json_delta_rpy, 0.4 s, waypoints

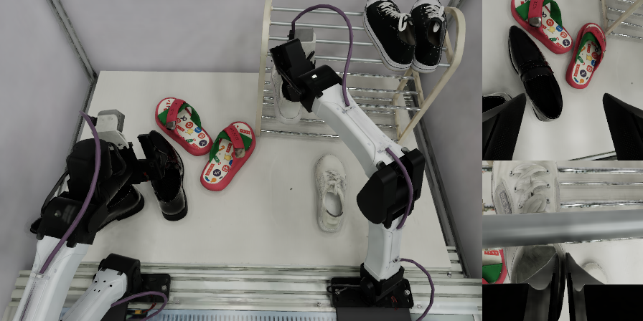R 469 -125 265, 78 -21 -59, -13 -98 17, 6. L 237 249 284, 88 -19 -44, -7 -96 27, 87. Camera -170 26 975, 50 1 -86, 2 -100 0

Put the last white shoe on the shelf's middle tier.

{"right": {"position": {"x": -1.7, "y": -1.3, "z": -1.1}, "rotation": {"roll": -0.7, "pitch": 0.0, "yaw": 0.1}, "grip": 0.26}, "left": {"position": {"x": 0.0, "y": 0.0, "z": 0.1}}}
